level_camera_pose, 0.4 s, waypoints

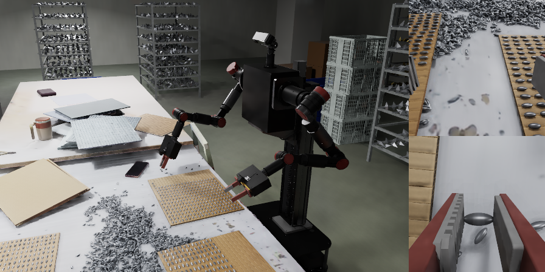R -230 832 1808, -40 90 -19, -45 -2 89, 18. L 110 746 1333, -86 42 -30, -35 -3 94, 70. Camera 888, 0 34 94, 100 0 0
R442708702460590481455498589018 L528686583414542470465497594070

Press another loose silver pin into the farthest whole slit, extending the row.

R430709684438575475463500593015 L528687583
